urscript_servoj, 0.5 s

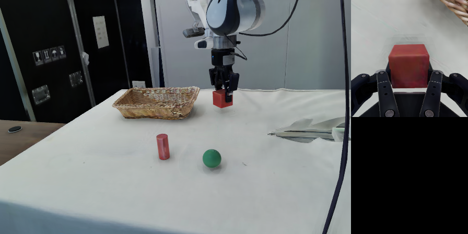R joints -19 13 -8 -148 8 160 -77, 388 -209 53, 0 2 -100, 67 -75 -1, 51. Camera 268 663 352, 30 -87 -38, -95 -29 -9
servoj([-0.3371, 0.2192, -0.1362, -2.5805, 0.1452, 2.7984, -1.3521])
rq_move(108)

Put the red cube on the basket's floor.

servoj([-0.2521, 0.2007, -0.1302, -2.2740, 0.0465, 2.4843, -1.0214])
rq_move(225)
